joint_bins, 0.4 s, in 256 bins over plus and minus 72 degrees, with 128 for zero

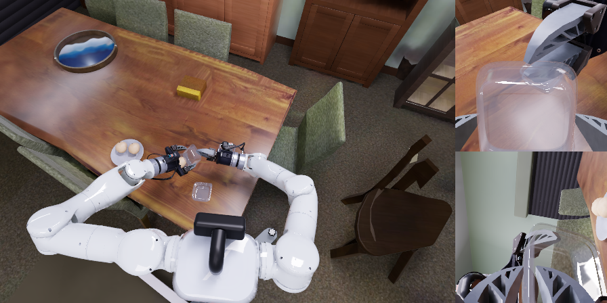R joints -25 -72 -24 -51 140 28 61, 480 146 195, 8 98 17, 17 16 -97, 10. L joints -13 -2 41 -114 -56 1 -15, 463 188 172, 60 -62 -50, -78 -58 -22, 77. Camera -101 -21 1208, 51 3 -86, 8 -100 1

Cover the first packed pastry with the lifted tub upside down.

133 138 124 119 119 123 127 80 123 125 124 131 130 146 118 219
